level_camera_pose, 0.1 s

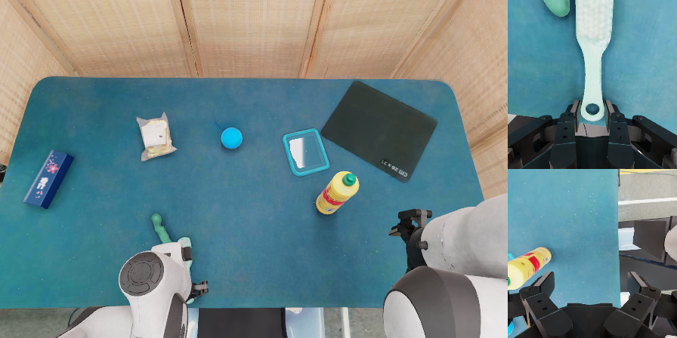R 259 555 41, -2 100 0, -9 -1 -100, 85. L -155 839 -22, 4 99 -12, 99 -2 17, 28. Camera 860, 2 94 35, 100 -2 0
R565639260498600500491499400085 L461710245504599488599498517028

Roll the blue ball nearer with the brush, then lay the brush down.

L461709244503599487599499516000
